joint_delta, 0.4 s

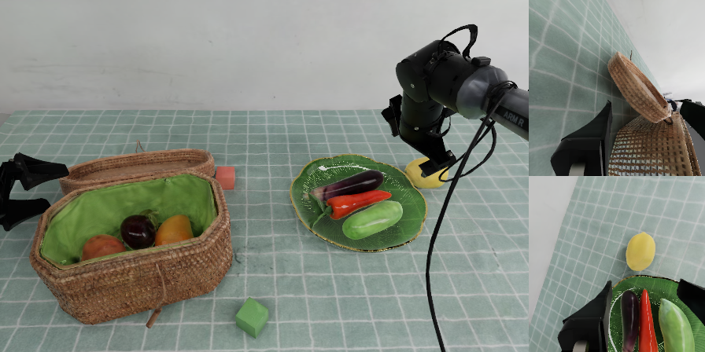R joints 14 127 -114 -25 64 94, 523 -250 115, 37 -29 -88, -90 -35 -27, 94. L joints 35 118 -69 -81 62 66, 448 378 93, 68 -58 -45, 1 -60 80, 93. Camera 16 33 517, 74 -2 -68, -2 -100 1

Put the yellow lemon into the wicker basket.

R471540439512546510501 L500500500500500500501
